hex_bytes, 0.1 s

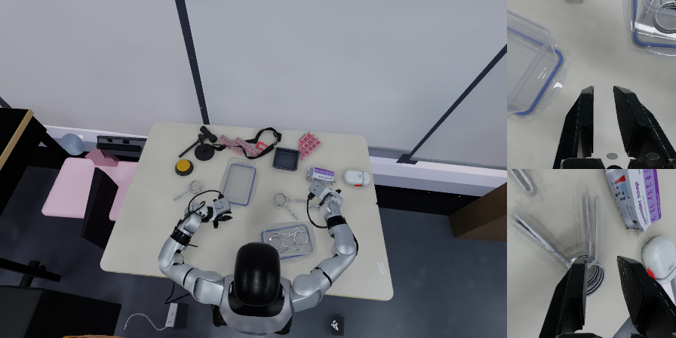R 312 1084 490, 9 86 51, 56 -47 68, 26. L -89 1072 399, 69 70 18, 27 -2 -96, 18. Camera 1175, 0 87 49, 100 -1 0

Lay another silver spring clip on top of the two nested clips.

7FC8027FA800800800AA5800800800800800800C82
